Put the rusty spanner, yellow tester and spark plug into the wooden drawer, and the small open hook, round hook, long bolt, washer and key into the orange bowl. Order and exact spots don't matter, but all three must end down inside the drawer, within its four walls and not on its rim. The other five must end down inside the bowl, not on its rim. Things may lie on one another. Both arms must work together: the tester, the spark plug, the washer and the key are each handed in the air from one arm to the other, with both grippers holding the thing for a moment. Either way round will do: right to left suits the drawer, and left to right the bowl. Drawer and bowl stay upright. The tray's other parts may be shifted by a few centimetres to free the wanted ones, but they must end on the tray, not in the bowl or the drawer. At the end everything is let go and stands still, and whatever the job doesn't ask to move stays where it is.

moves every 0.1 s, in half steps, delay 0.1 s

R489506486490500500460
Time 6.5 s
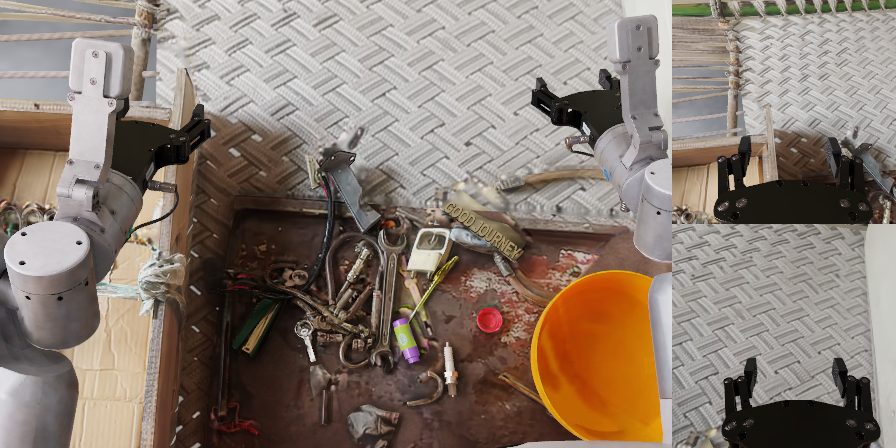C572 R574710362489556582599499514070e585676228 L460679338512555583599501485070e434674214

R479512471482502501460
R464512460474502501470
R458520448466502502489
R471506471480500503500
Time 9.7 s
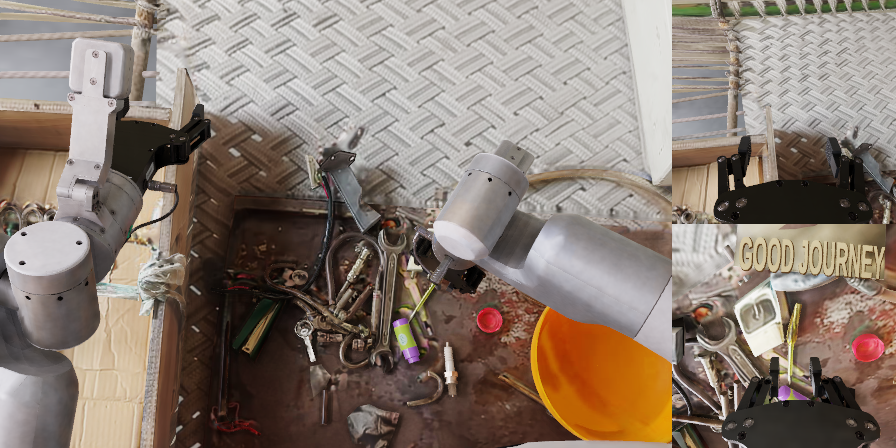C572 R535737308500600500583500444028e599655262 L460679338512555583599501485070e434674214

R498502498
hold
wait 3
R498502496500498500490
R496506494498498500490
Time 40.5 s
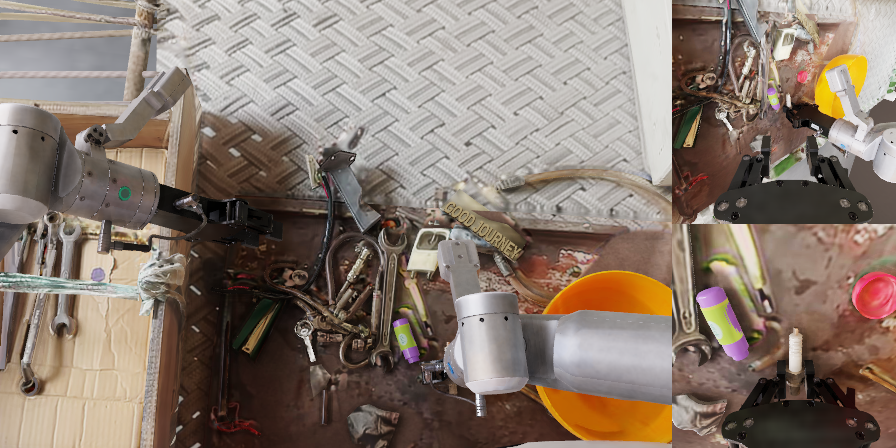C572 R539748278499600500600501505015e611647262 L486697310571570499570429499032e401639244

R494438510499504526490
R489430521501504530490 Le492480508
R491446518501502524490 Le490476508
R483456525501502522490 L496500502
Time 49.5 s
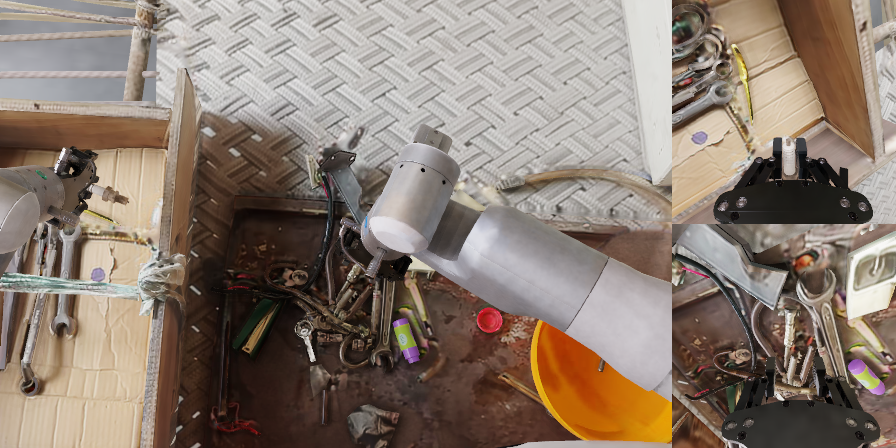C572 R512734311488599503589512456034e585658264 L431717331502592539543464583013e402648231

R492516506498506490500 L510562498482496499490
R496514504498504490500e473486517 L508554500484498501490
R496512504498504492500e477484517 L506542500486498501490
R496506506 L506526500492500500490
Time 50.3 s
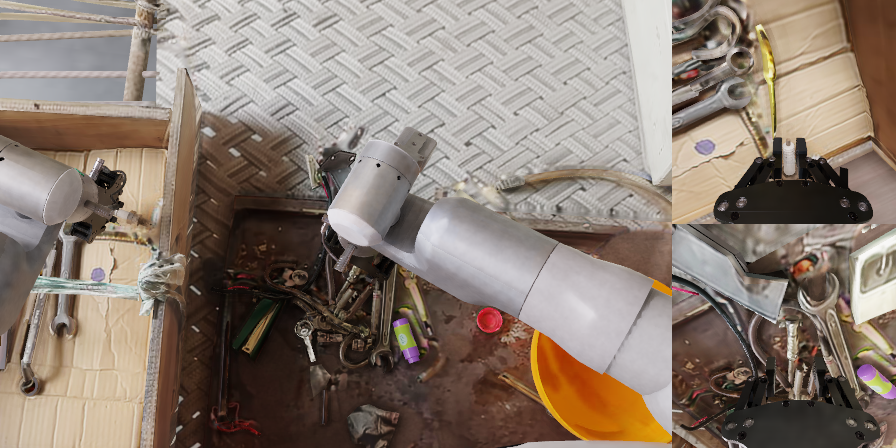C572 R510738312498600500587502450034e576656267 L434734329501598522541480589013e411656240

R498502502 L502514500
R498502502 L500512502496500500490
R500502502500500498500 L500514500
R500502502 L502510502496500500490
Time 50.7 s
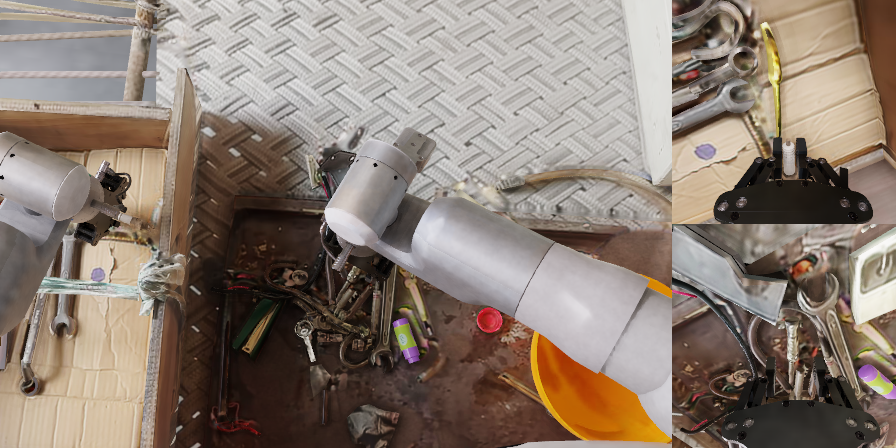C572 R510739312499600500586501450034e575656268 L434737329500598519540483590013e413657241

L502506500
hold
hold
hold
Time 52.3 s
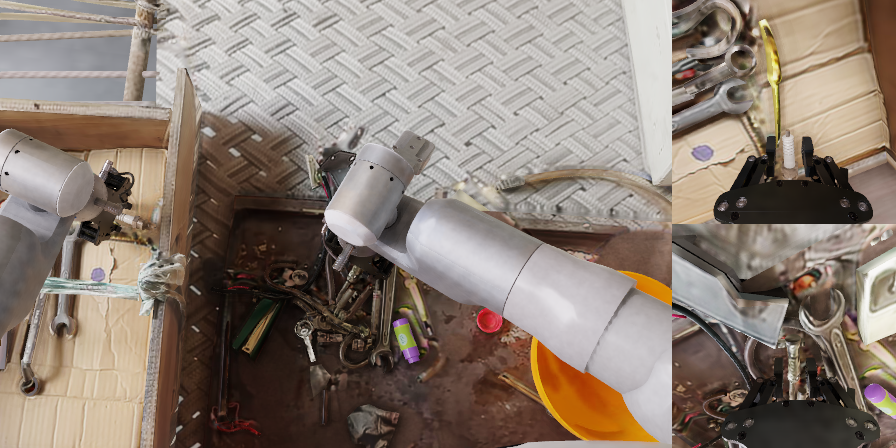C572 R511745314500600500586500450020e572656267 L434738329500599517540484590024e414657243

R498514496
R500514498
R500512498
R500510498
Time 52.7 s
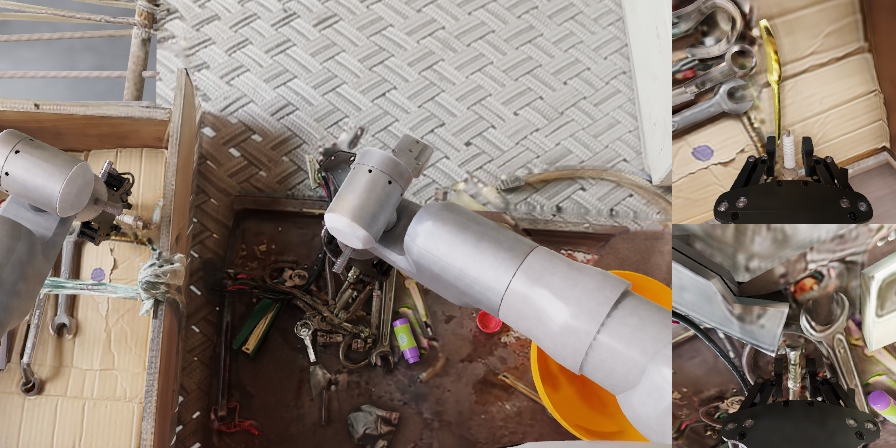C572 R510747313500600500586500450020e571656267 L434738329500599517540484590024e414657243

R500508496
R500500500
hold
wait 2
R500502500500500500480 L500472504510504500509
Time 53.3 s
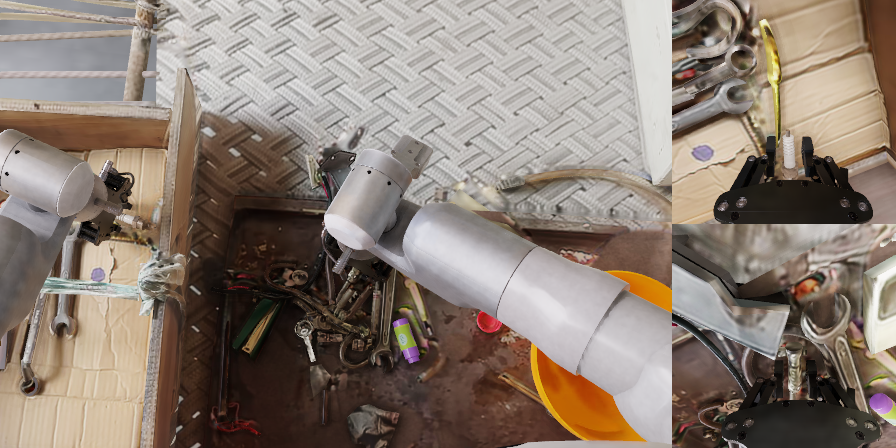C572 R510748314500600500586500450020e570656267 L434738329500599517540484590024e414657242

R500502500500500500480 L500442506518508499509
R498502498500500500488 L496430508522508499506
R498502498500500500488 L498428508522510499500
R500502500500500500488 L498428506522510499500
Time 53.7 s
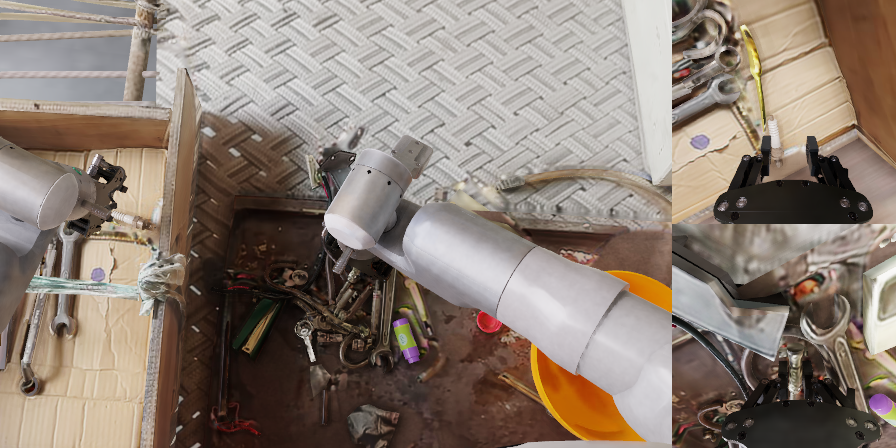C572 R511748314500600500586500450013e570656267 L435727331502596529545473585032e408654237

L498452502516506499500
L498454502516508497500
L504440504520510497500
L500430506522510499500e480482463
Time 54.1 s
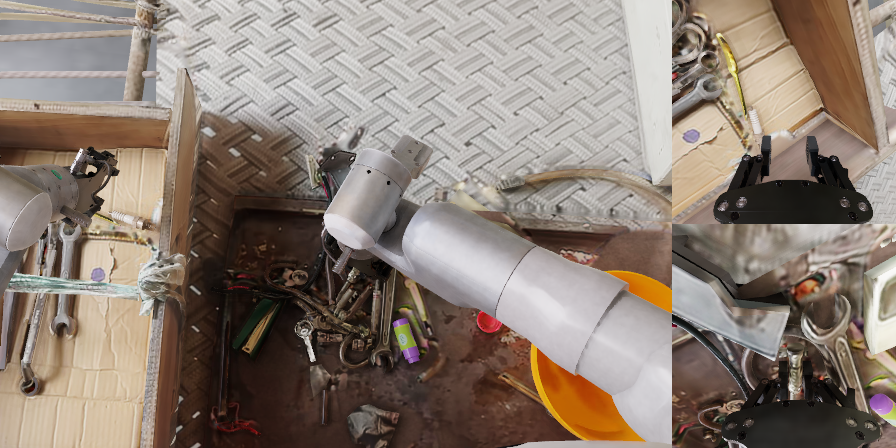C572 R510748314500600500586500450013e570656267 L435717332505592540549463579032e403650231

R500496500512500493490 L512432501520516497500e484488463
R502488502521500487490 L522434499520520495500
R500492496514498491490 L516456497514514495500
R500488498520500489490 L526468493510518496500
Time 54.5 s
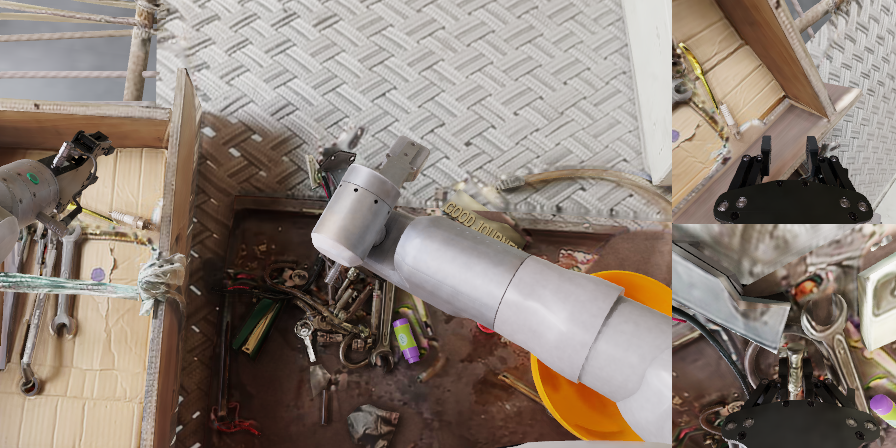C572 R510747314505599509586500450013e571657266 L438701333513583554556449565032e399645224

R504480504531500483490 L544464490510526494500e499502482
R500476498533498482490e502490510 L557470487508532492500e507514488
R502472504533498482490e499484516 L567484483504534490500
R504478510520496489490 L544494490500520494500
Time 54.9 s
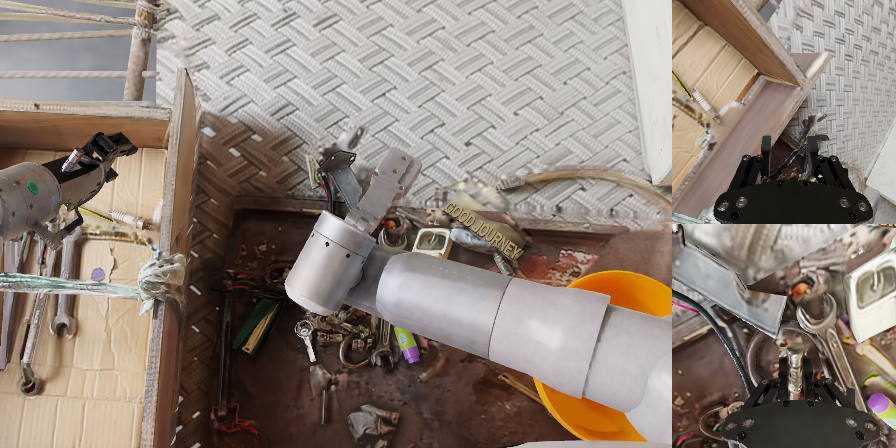C572 R511744315515595526586501449013e571657266 L446695331526580555564444552032e398644222

R500476510518496493490 L544496492500520494500
R507468516528498489490 L561498485500530492500e519526513
R507474514524496491490 L548498490500522494500e520528509
R509454516510490502490 L546496494500520494500
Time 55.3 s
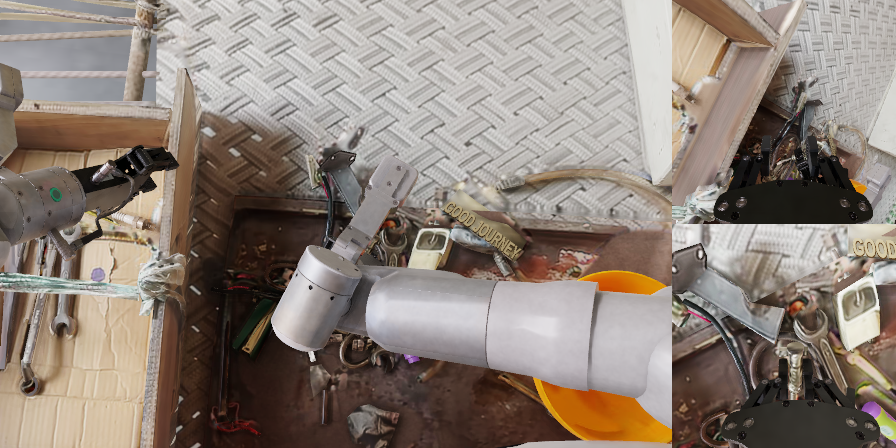C572 R513738317523587544587502450013e571652271 L458695327541578547571441538032e400647224

R516438507500490510490 L556498489500526494500
R523440511500494510490e558452531 L552498490500522494500
R538460494498490508490 L544498492498518494500
R553474479494482508490 L544500492498518496500e521522521
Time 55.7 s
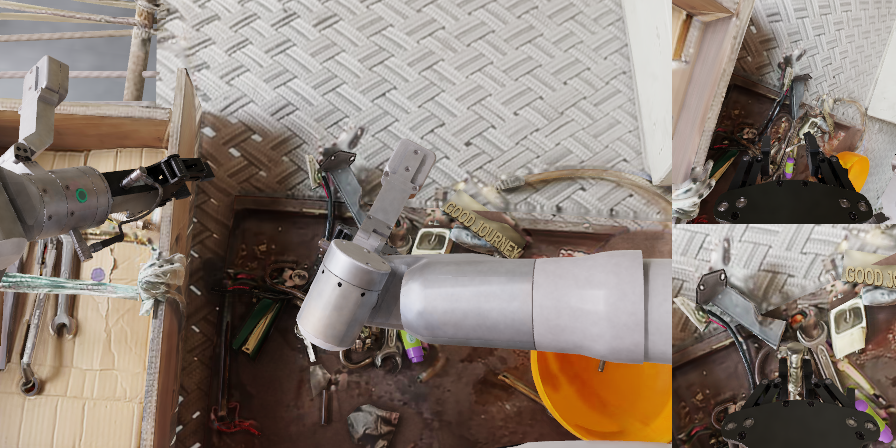C572 R515729318517587546589507455013e579645276 L467695325549577540574439528032e402650226

R569480469492482506490 L546502492498518496500e523524521
R547484480496488504490e564462503 L534500494498512496500
R545486480494488504490e562460499 L528502495498510498500
R553480477494482506490 L532506493498512500500
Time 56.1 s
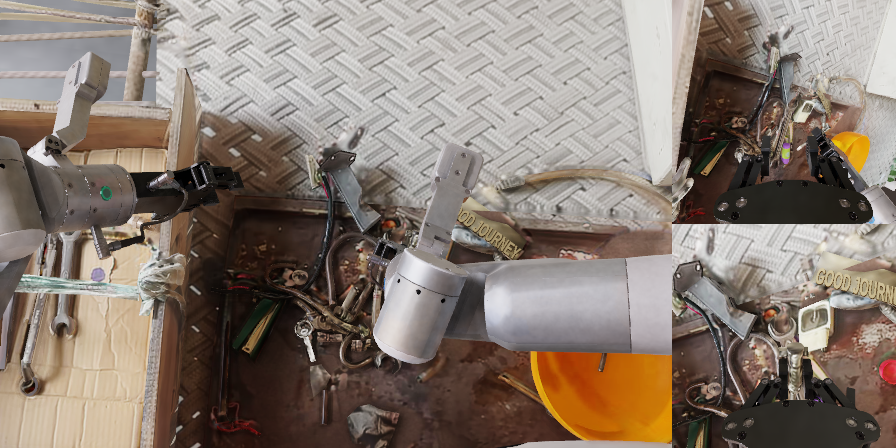C572 R525725313507590544593510464013e595639276 L475696322555577532575437520032e406653230

R569480471492484506490 L538508490496514498500
R549486478494490504490 L528504495498508498500
R549488480494488506490 L524504497498506500500
R555486473492482508490 L528510493496506502500
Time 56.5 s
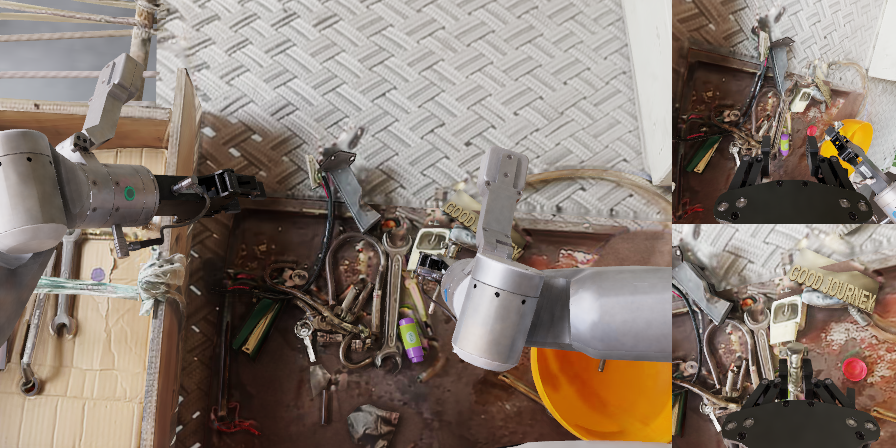C572 R536722308497592540596513476013e612631271 L481697320558578526577438515032e408655233

R573484471492484506490 L532512493494508502500
R549488482496490504490 L522508495496504500500
R551490484496490504490 L520508497496502502500
R557488477492484506490 L522516495494502504500
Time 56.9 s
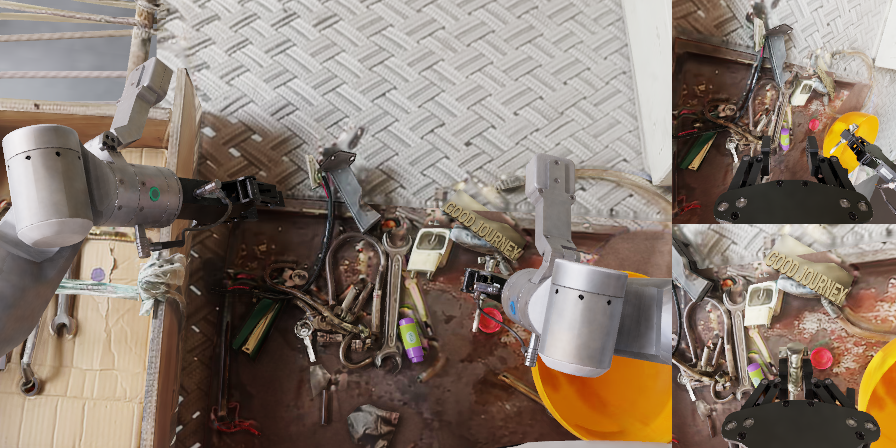C572 R546720303490593535598516485013e624626264 L485700319557579521578439514032e410656236

R575488474492484506490e566470421 L526516493494502504500
R551490486496490504490e545484440 L518510497e501496514
R551494482494490504490 L516512497496498502500e501494514
R555492477494484508490 L510520496494496506500
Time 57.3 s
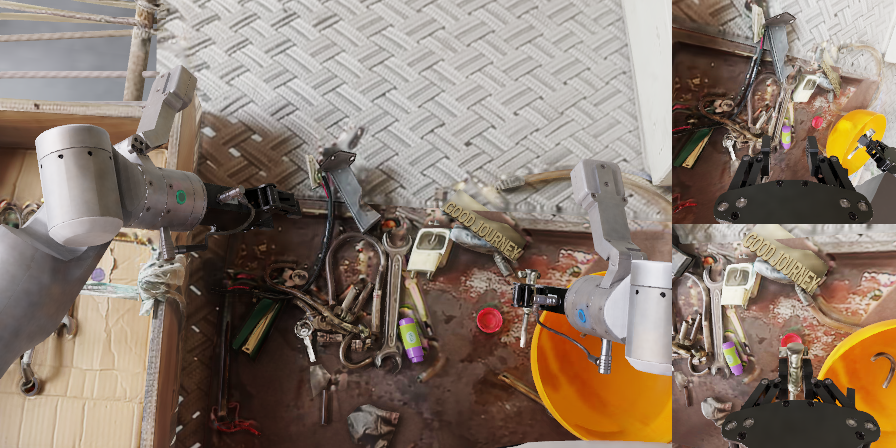C572 R558718298481594528598521497013e636620250 L489703317555582518580443516032e412657239

R575490478494484506490 L514524493492496508500
R553492485494490504490 L514514497494498504500
R553502487494492502490 L514518497494494506500
R559510481492484502490 L510530496491488512500e511500518
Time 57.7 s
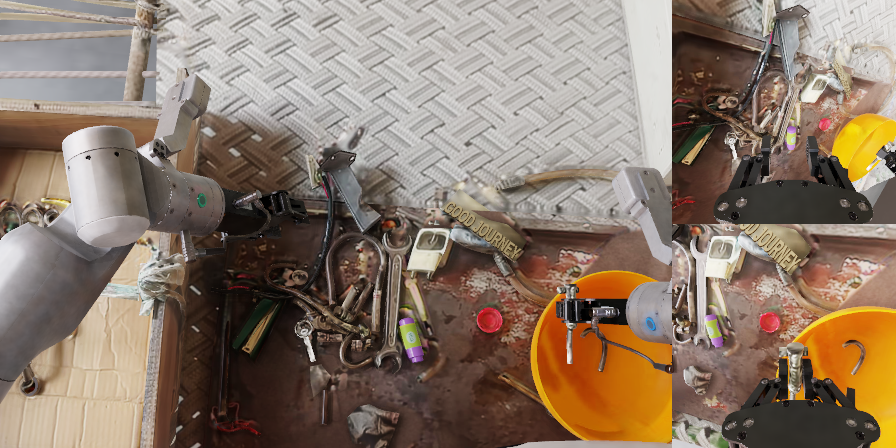C572 R569717293474594520596525507013e642614239 L491707316550585516583448521032e414658241

R561512483492488500490 L514530493490490510500e507498520
R545532488492492496490 L506532496491486514500
R535552486492494490490 L502542496489480519500
R521544485492494492490 L508532496491486512500
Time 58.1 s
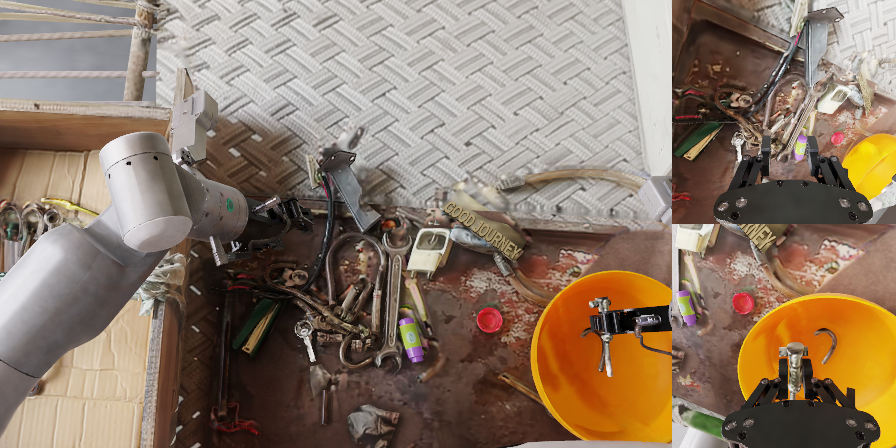C572 R580722290473596513596525513013e643613236 L492715315538591514585459534032e417659244

R506550490494498490490 L508526496492488510500
R498564496493500486490e480540539 L502530498493484512500e511496522
R491574488491500486490e472548543 L504534496491484514500e513494527
R492550490494500492490 L500520502494490510500
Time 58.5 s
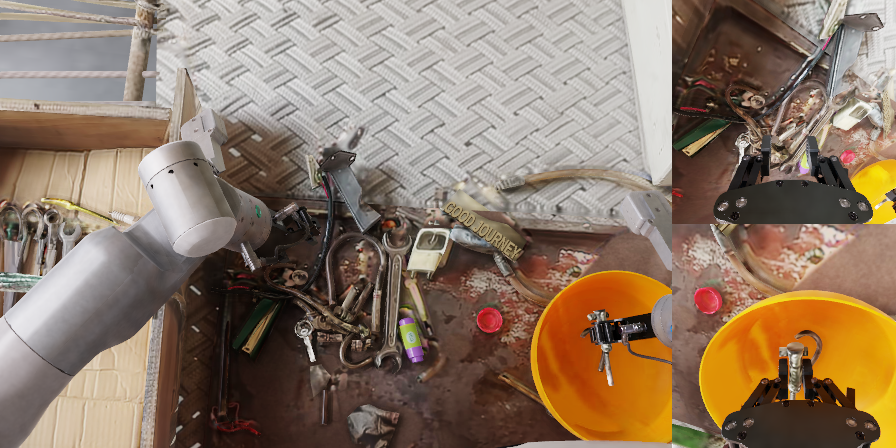C572 R582732289481598508597518514013e641618242 L493721314530595512584468544032e421660247

R494544492494500492490 L504528500493486512500
R496548496496502490490 L500542496489480519500
R494538494496500492490 L508532494491486512500e521496527
R496516494 L502526500493488512500
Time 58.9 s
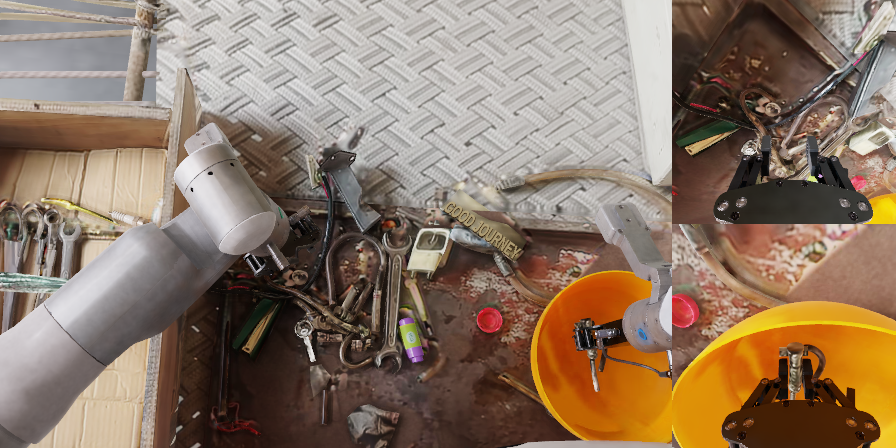C572 R581743288488599505599511512013e636624248 L492728313517598508581482557032e426661251

R498504498 L498526502493486512500
L502524500495488512500
L502520500496490510500
L502512502496494506500
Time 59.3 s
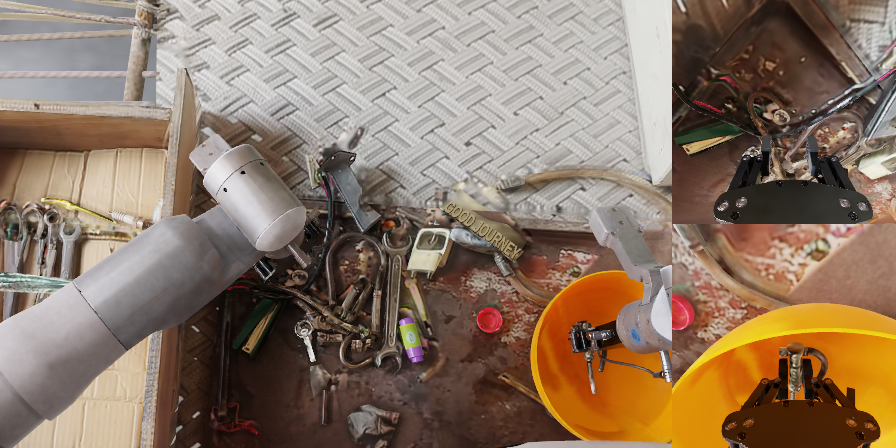C572 R581744288489599504599510512013e635625250 L492733312508600504576491564032e428659256

L500510502496494504500
L500510502496494506500
L502512498496494506500
L500512502498494506500
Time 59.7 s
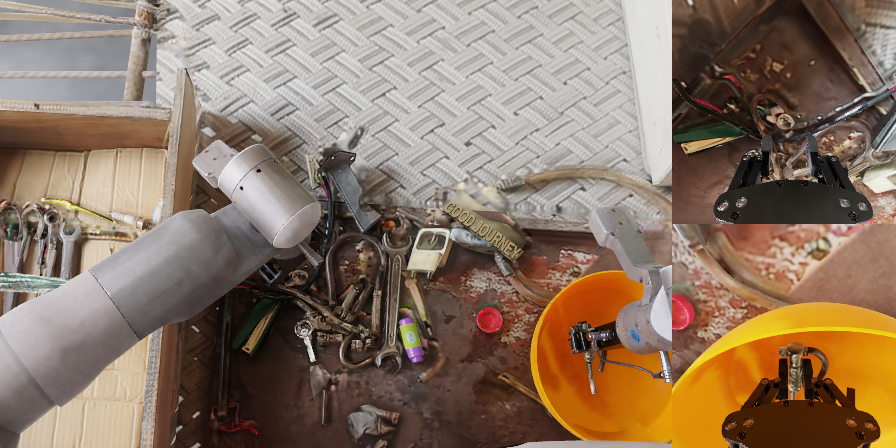C572 R581744288489599504599510512013e635625250 L492737312503600501573497568032e430657260

L500512500496494506500
L502506500
L500500504
L500498504
